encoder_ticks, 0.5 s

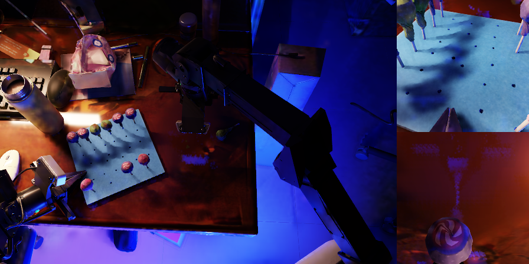R joints 13 141 137 -75 12 -131, 515 -210 57, 19 -17 -97, 58 81 -3, 3. L joints -4 138 94 -17 64 59, 498 122 17, 17 -91 -38, -98 -19 0, 0. Camera 158 -3 766, 36 -21 -91, -51 -86 0
2197,3653,3604,1196,2180,561,3,2004,3617,3123,1855,2771,2724,0

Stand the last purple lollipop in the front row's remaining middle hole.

2198,3649,3614,1183,2186,564,0,2004,3618,3120,1843,2763,2725,0
